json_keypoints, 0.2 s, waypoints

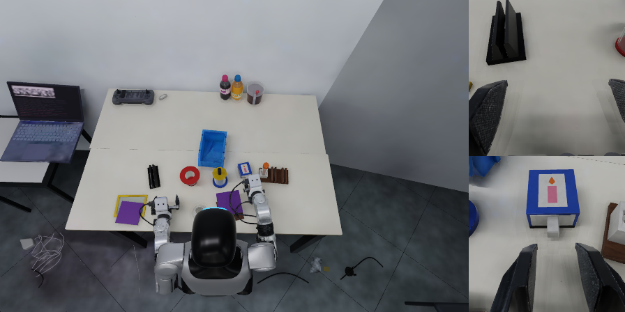R 350 -132 42, 79 20 -58, 25 -97 0, 32. L 277 238 35, 92 10 -37, 10 -100 -2, 83. Camera -102 -35 1129, 48 -2 -88, 0 -100 2
{"right": {"points": [255.6, -156.8, 111.6, 343.5, -107.1, 41.8, 356.4, -157.5, 41.6]}, "left": {"points": [166.0, 226.6, 79.4, 281.8, 186.9, 33.8, 271.8, 289.8, 36.1]}}

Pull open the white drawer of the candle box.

{"right": {"points": [264.3, -154.6, 105.4, 352.3, -104.9, 35.6, 365.2, -155.3, 35.5]}}
